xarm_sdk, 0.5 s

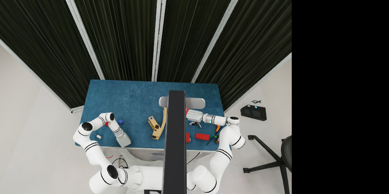R 395 -263 131, -26 10 -96, 40 92 -1, 45, tips -10 69 133, -8 135 140, -15 90 84, -33 89 79, -52 94 76. L 279 248 26, 39 30 -87, -69 -53 -49, 44, tips -7 60 136, -5 125 144, 5 84 86, 23 85 82, 42 91 79. Camera -11 51 1268, 48 1 -88, 4 -100 1
right.set_servo_cartesian([394.9, -262.8, 130.7, -179.2, -16.0, 156.1])
right.set_gripper_position(367)
right.move_thumb(-9.6, 69.5, 133.5)
right.move_index(-8.3, 134.8, 140.2)
right.move_middle(-14.7, 89.7, 84.2)
right.move_ring(-32.5, 89.1, 79.3)
right.move_little(-51.7, 94.3, 76.3)
left.set_servo_cartesian([278.6, 247.7, 26.4, -150.5, -0.1, -52.7])
left.set_gripper_position(361)
left.move_thumb(-7.1, 60.4, 136.4)
left.move_index(-5.4, 125.0, 143.8)
left.move_middle(5.5, 83.6, 86.4)
left.move_ring(23.3, 84.8, 81.8)
left.move_little(41.9, 91.3, 79.1)

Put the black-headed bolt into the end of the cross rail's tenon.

right.set_servo_cartesian([395.0, -262.8, 130.9, -179.1, -16.0, 156.1])
right.set_gripper_position(411)
right.move_thumb(-9.8, 70.4, 133.3)
right.move_index(-8.3, 133.9, 140.0)
left.set_servo_cartesian([281.6, 249.6, 19.8, -150.7, -0.1, -52.5])
left.set_gripper_position(324)
left.move_thumb(-7.1, 60.3, 136.4)
left.move_index(-5.5, 125.2, 143.8)
left.move_middle(5.5, 83.6, 86.6)
left.move_ring(23.4, 84.8, 81.9)
